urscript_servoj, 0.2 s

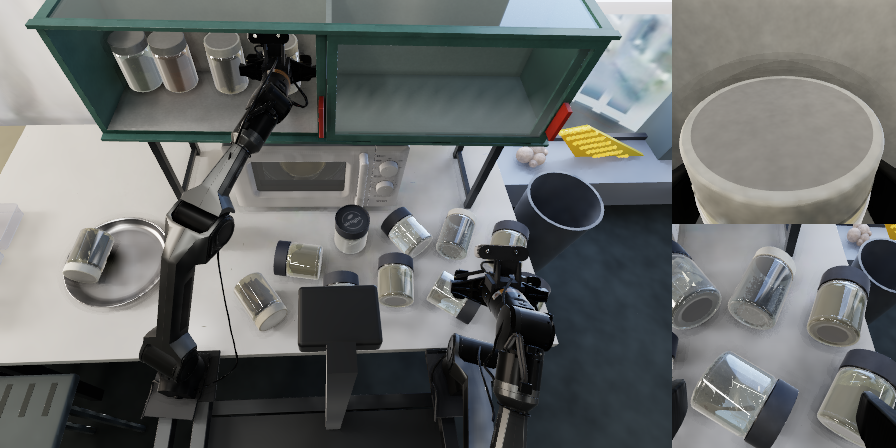R joints -17 19 -34 1 65 -9, 128 -324 217, 68 -17 -71, -15 -98 9, 99. L joints -23 126 -133 46 38 -45, 599 96 367, 97 -1 -25, -1 -100 0, 84. Camera -197 -5 918, 54 -3 -84, -1 -100 2
servoj([-0.2910, 0.3384, -0.5891, 0.0131, 1.1356, -0.1561]) # right
rq_move(0) # right
servoj([-0.3982, 2.1923, -2.3243, 0.8002, 0.6640, -0.7876]) # left
rq_move(40) # left

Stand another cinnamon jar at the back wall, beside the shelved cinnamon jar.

servoj([-0.3985, 2.1969, -2.3239, 0.8100, 0.6693, -0.7996]) # left
rq_move(0) # left
